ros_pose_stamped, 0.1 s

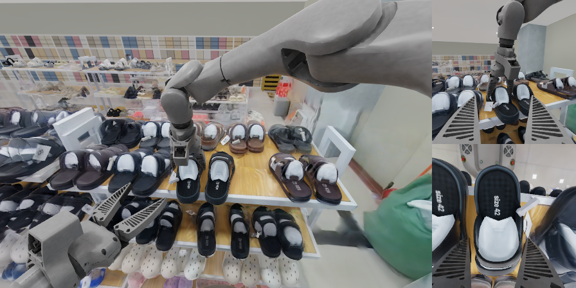R 434 131 57, 30 2 -95, -1 100 1, 111. L 203 207 160, 91 -40 -10, -40 -92 0, 105. Base. Camera -100 26 515, 84 0 -55, 0 -100 1
right_pose: {position: {x: 0.4343, y: 0.1310, z: 0.0573}, orientation: {x: -0.004, y: 0.989, z: 0.008, w: 0.150}}
right_gripper: {position: 0.1106}
left_pose: {position: {x: 0.2033, y: 0.2069, z: 0.1601}, orientation: {x: 0.725, y: -0.151, z: 0.657, w: 0.137}}
left_gripper: {position: 0.1047}
base: {forward: 0.0000, left: 0.0000, turn_left: 0.000}

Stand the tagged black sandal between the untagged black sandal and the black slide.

right_pose: {position: {x: 0.4347, y: 0.1309, z: 0.0574}, orientation: {x: -0.004, y: 0.989, z: 0.008, w: 0.150}}
right_gripper: {position: 0.1132}
left_pose: {position: {x: 0.2032, y: 0.2068, z: 0.1602}, orientation: {x: 0.726, y: -0.152, z: 0.657, w: 0.136}}
left_gripper: {position: 0.1058}
base: {forward: -0.0001, left: -0.0002, turn_left: 0.000}
